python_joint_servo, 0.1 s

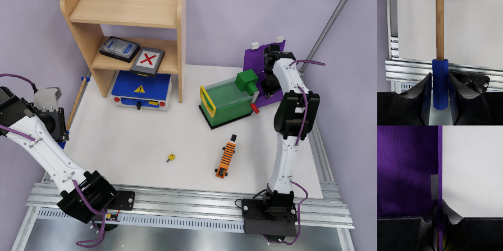R joints 1 133 122 -69 25 64, 483 -337 107, 19 -42 -89, -91 -42 0, 4. L joints 52 60 79 -86 21 41, 135 411 261, 51 5 -86, 12 -99 1, 21. Camera -180 0 888, 52 2 -85, 6 -100 2
right.servo_j([0.024, 2.318, 2.137, -1.199, 0.435, 1.117])
right.gripper.move(0.004)
left.servo_j([0.903, 1.049, 1.372, -1.505, 0.374, 0.714])
left.gripper.move(0.021)

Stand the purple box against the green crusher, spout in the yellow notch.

right.servo_j([0.021, 2.276, 2.083, -1.201, 0.421, 1.051])
right.gripper.move(0.000)
left.servo_j([0.948, 0.973, 1.160, -1.300, 0.500, 0.781])
left.gripper.move(0.000)
